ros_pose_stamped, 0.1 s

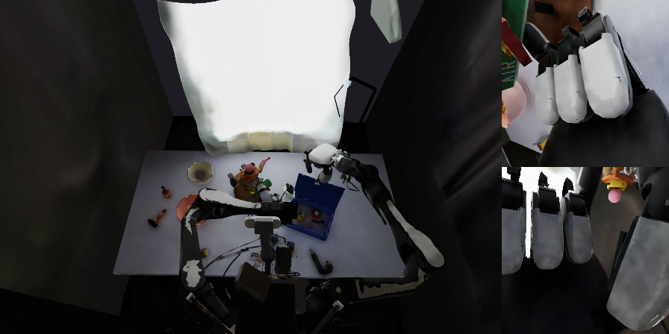R 445 -195 233, -27 50 -82, -88 -47 1, 35, tips 33 105 75, 35 44 80, 22 77 10, 38 76 -3, 52 74 -17. L 440 8 121, 64 77 0, -1 1 -100, 32, tips 33 -97 74, 33 -39 77, 21 -71 12, 36 -70 -1, 51 -70 -13. Camera -127 9 1200, 53 3 -85, 4 -100 -2
right_pose: {position: {x: 0.4450, y: -0.1955, z: 0.2331}, orientation: {x: -0.819, y: 0.491, z: 0.257, w: 0.151}}
right_gripper: {position: 0.0354}
right_thumb: {thumb_x: 0.0329, thumb_y: 0.1049, thumb_z: 0.0754}
right_index: {index_x: 0.0352, index_y: 0.0437, index_z: 0.0801}
right_middle: {middle_x: 0.0223, middle_y: 0.0773, middle_z: 0.0097}
right_ring: {ring_x: 0.0383, ring_y: 0.0757, ring_z: -0.0030}
right_little: {little_x: 0.0518, little_y: 0.0741, little_z: -0.0174}
left_pose: {position: {x: 0.4395, y: 0.0079, z: 0.1214}, orientation: {x: -0.663, y: 0.245, z: -0.239, w: 0.666}}
left_gripper: {position: 0.0320}
left_thumb: {thumb_x: 0.0325, thumb_y: -0.0966, thumb_z: 0.0742}
left_index: {index_x: 0.0332, index_y: -0.0389, index_z: 0.0769}
left_middle: {middle_x: 0.0213, middle_y: -0.0709, middle_z: 0.0117}
left_ring: {ring_x: 0.0356, ring_y: -0.0699, ring_z: -0.0006}
left_little: {little_x: 0.0511, little_y: -0.0696, little_z: -0.0126}

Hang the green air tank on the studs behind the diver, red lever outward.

right_pose: {position: {x: 0.4450, y: -0.1957, z: 0.2328}, orientation: {x: -0.818, y: 0.491, z: 0.257, w: 0.150}}
right_gripper: {position: 0.0410}
right_thumb: {thumb_x: 0.0329, thumb_y: 0.1042, thumb_z: 0.0753}
right_index: {index_x: 0.0353, index_y: 0.0438, index_z: 0.0801}
left_pose: {position: {x: 0.4424, y: 0.0120, z: 0.1216}, orientation: {x: -0.664, y: 0.244, z: -0.238, w: 0.666}}
left_gripper: {position: 0.0000}
